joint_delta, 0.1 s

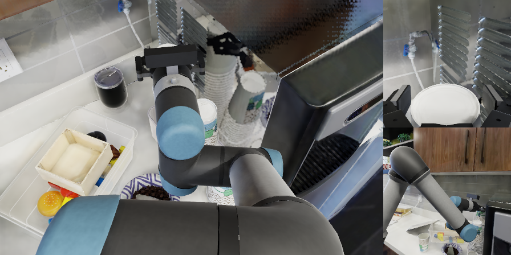R joints -219 -65 114 -213 -79 -3, 656 -292 334, 86 -44 -26, -45 -89 0, 74. Camera 145 -5 895, 46 -32 -83, -57 -82 0

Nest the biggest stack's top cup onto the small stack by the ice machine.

R500500499500500500498
